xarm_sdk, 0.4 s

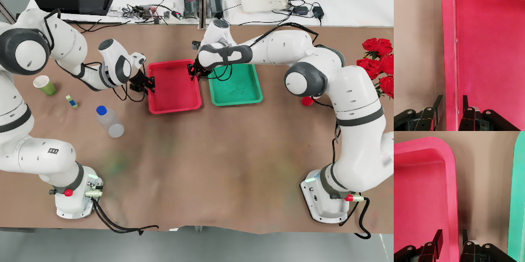R 558 37 28, -5 31 -95, 14 -94 -31, 31. L 470 269 28, 5 -31 -95, 15 -94 31, 31. Camera -239 5 1034, 43 2 -90, 2 -100 -1
right.set_servo_cartesian([557.9, 36.9, 28.4, -161.9, 0.1, 8.6])
right.set_gripper_position(304)
left.set_servo_cartesian([470.4, 269.5, 28.1, 161.7, -0.4, 8.9])
left.set_gripper_position(301)

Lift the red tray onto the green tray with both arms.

right.set_servo_cartesian([557.9, 36.9, 28.4, -161.9, 0.2, 8.6])
right.set_gripper_position(0)
left.set_servo_cartesian([470.2, 270.0, 29.1, 161.7, -0.3, 9.4])
left.set_gripper_position(4)
